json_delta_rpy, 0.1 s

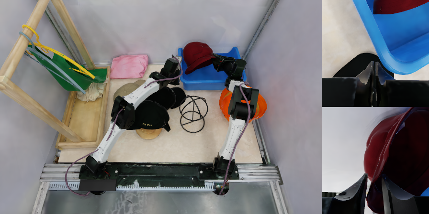R 638 -341 193, 94 33 -8, -18 26 -95, 24. L 525 -118 117, 66 -45 -60, -42 -88 20, 0. Camera -166 -38 983, 50 2 -87, 1 -100 -2

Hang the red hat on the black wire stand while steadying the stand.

{"right": {"position": {"x": 0.6, "y": 2.0, "z": 1.5}, "rotation": {"roll": -0.5, "pitch": 0.9, "yaw": -3.1}}, "left": {"position": {"x": -0.1, "y": 0.1, "z": -0.3}}}
